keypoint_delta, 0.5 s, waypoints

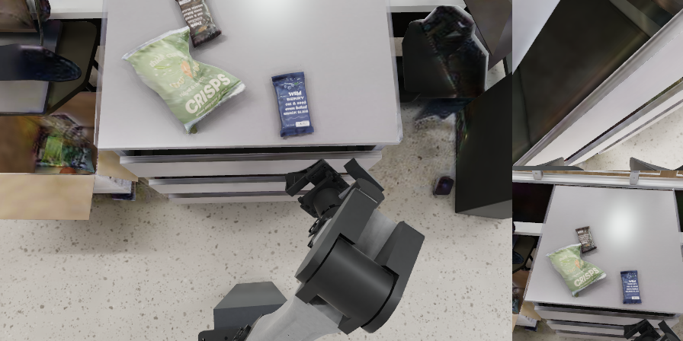R 96 851 165, -16 66 73, 68 61 -40, 74. Camera 742, 0 97 23, 100 0 0

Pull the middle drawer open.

R519683486580485528470513482
